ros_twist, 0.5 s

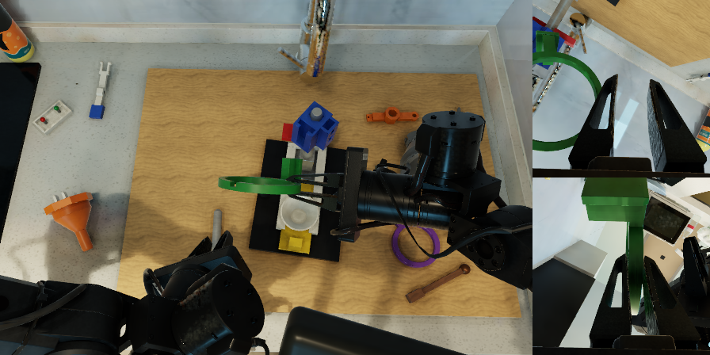R 371 74 219, -3 96 -29, -89 -16 -43, 10. L 288 154 191, 76 4 -65, -41 80 -43, 19. Camera 194 62 706, 34 10 -93, 27 -96 0

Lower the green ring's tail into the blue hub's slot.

right_twist: {linear: {x: 0.044, y: -0.003, z: 0.036}, angular: {x: 0.14, y: -1.18, z: -0.05}}
right_gripper: {position: 0.000}
left_twist: {linear: {x: 0.000, y: 0.001, z: 0.002}, angular: {x: 0.00, y: 0.00, z: 0.00}}
left_gripper: {position: 0.020}
